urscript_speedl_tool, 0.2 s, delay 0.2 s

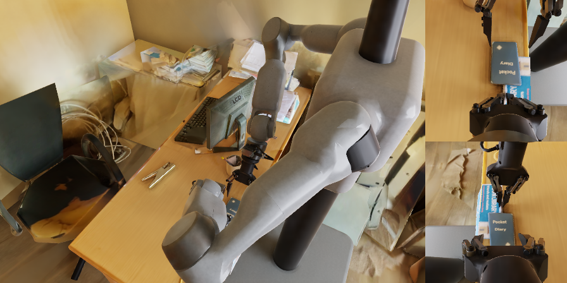R 92 965 605, -25 87 -44, -88 -1 48, 78. L 39 1011 520, 22 96 18, 87 -11 -48, 8. Camera 1024, 0 72 69, 100 0 0

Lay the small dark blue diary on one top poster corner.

speedl(in_tool([-0.028, -0.003, -0.087, 0.00, 0.00, 0.00]), a=5) # right
rq_move(30) # right
speedl(in_tool([0.007, 0.001, -0.027, 0.00, 0.00, 0.00]), a=5) # left
rq_move(188) # left
